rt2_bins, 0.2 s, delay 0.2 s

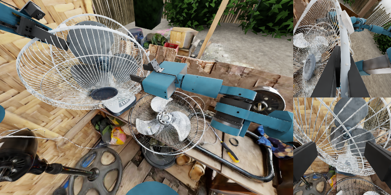R 588 87 499, 47 87 -16, 88 -47 0, 71. L 511 263 637, -4 -87 -49, -79 -27 54, 2. Camera 270 4 727, 64 14 -76, 13 -99 -7

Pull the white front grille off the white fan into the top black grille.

0 126 129 129 128 128 128 0 127 127 129 128 128 128 255
